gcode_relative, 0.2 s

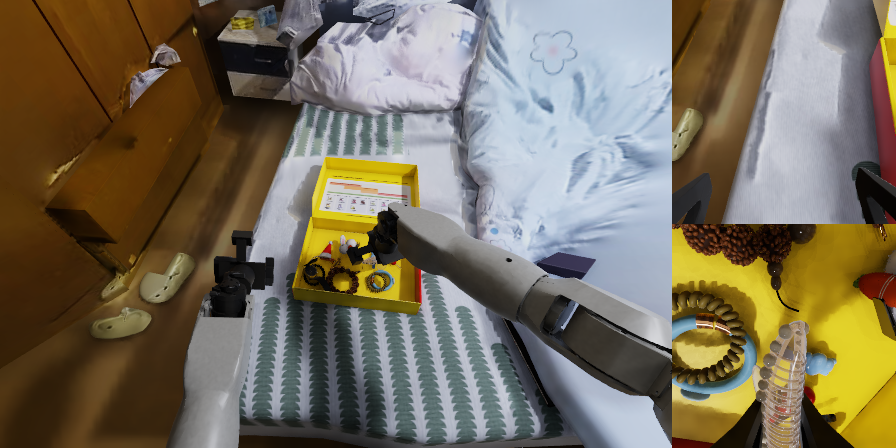R 653 -69 61, 14 5 -99, 93 35 15, 21. L 596 277 156, 79 6 -61, -2 -99 -11, 89. Base. Camera 161 61 875, 60 -1 -80, -2 -100 -1

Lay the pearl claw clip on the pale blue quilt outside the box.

T1 G91 G1 X-4.1 Y0.9 Z27.1 A-0.2 B-1.8 C-1.6 S0.0
